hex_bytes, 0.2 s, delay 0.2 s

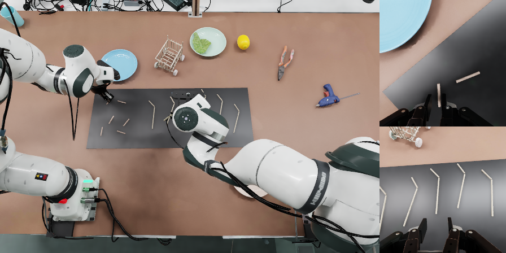R -8 908 400, 1 90 43, 100 0 -3, 40. L -404 990 524, 0 100 0, 80 0 -60, 21. Camera 1017, 0 93 36, 100 0 0

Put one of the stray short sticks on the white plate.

8008008008008008008D6805801802800800800C29
